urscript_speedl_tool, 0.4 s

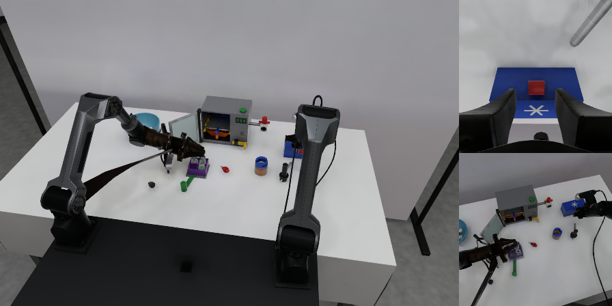R 273 799 962, 7 88 47, -99 0 15, 41. L -112 809 954, 94 34 1, 1 -1 -100, 21. Camera 888, 0 65 76, 100 0 0

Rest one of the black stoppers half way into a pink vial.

speedl(in_tool([0.000, 0.000, 0.000, 0.00, 0.00, 0.00]), a=5) # right
rq_move(148) # right
speedl(in_tool([-0.015, 0.000, 0.006, 0.00, 0.00, 0.00]), a=5) # left
rq_move(214) # left
